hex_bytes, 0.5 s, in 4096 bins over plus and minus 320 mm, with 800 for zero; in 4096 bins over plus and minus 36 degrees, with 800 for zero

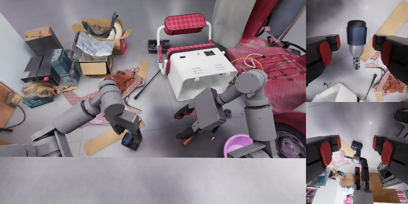R 157 731 329, -45 89 0, 0 0 -100, 106. L -150 801 300, 1 100 0, -90 1 43, 106. Base. Camera 1067, 0 82 57, 100 0 0

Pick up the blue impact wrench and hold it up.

8008008008008008000007FF800829800800800000800800800
